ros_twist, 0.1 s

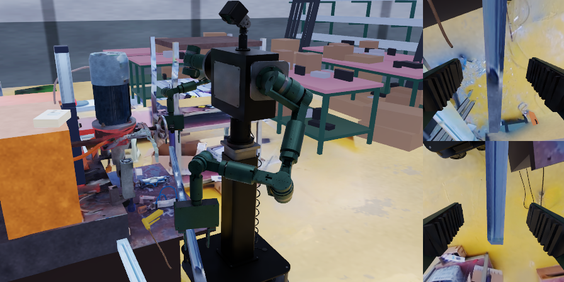R 117 -584 111, 2 12 -99, 96 -27 -1, 71. L 417 449 114, 1 -1 -100, -96 27 -1, 71. Base. Camera 861 1465 904, -42 -84 -34, -90 44 0

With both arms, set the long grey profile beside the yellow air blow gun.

right_twist: {linear: {x: 0.021, y: -0.007, z: -0.005}, angular: {x: 0.01, y: -0.03, z: -0.02}}
right_gripper: {position: 0.070}
left_twist: {linear: {x: -0.002, y: 0.003, z: -0.021}, angular: {x: 0.00, y: 0.00, z: 0.00}}
left_gripper: {position: 0.070}
cmd_vel: {linear: {x: 0.000, y: 0.000}, angular: {z: 0.00}}
